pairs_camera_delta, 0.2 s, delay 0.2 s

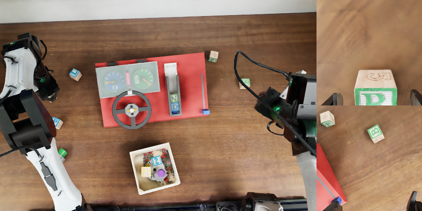R 304 -13 719, 4 -28 96, 88 46 10, 50. L -391 -43 932, -9 46 88, -68 -67 28, 52. Camera 895, 1 -36 -93

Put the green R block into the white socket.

R: position x=+0 y=+0 z=+0 rotation rx=-0.1 ry=+0.0 rz=+0.0 grip=-1 | L: position x=-1 y=+3 z=+6 rotation rx=+0.0 ry=+0.2 rz=+0.8 grip=+1
